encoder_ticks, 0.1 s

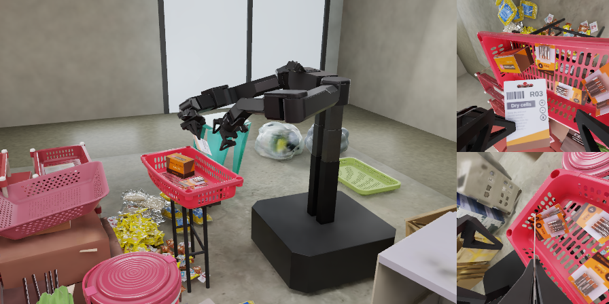R joints -73 17 71 -56 -104 20 68, 565 16 231, -7 74 -67, 73 -42 -54, 2. L joints 90 -35 -98 101 -23 -43 10, 485 59 225, 34 -52 -78, -7 81 -58, 93. Camera 1013 1695 797, -31 -89 -34, -94 33 0
1223,2247,2855,1416,860,2273,2819,2,3075,1645,936,3203,1788,1554,2159,93

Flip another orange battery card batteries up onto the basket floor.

1189,2223,2883,1441,933,2324,2813,0,3077,1643,929,3207,1785,1547,2161,94
